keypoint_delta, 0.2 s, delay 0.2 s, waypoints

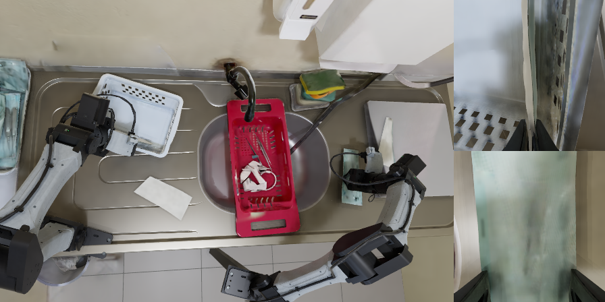R 594 946 109, -1 98 18, 99 3 -10, 57. L -177 908 223, 7 94 32, -24 33 -91, 7. Camera 979, 18 97 19, 98 -18 0

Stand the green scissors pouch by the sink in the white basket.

R452448487493489521481499522 L498477490501499503499502495
